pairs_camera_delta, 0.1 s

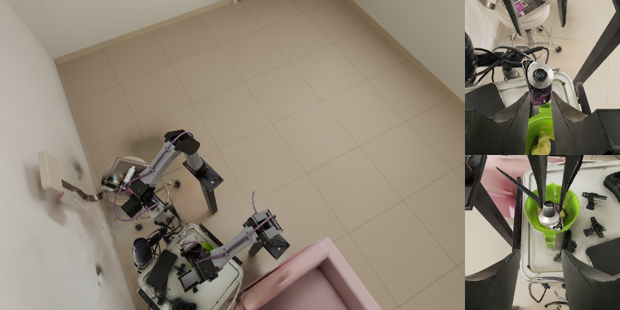R -238 291 1121, 71 71 2, -68 69 -25, 45. L -188 359 1111, -57 -50 66, 79 -54 27, 22. Camera 1342, 0 -42 -91

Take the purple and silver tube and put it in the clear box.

R: position x=-1 y=+3 z=-6 rotation rx=-1.5 ry=+0.4 rz=-0.7 grip=-1 | L: position x=+1 y=-9 z=-2 rotation rx=+1.6 ry=-0.2 rz=+1.2 grip=-22
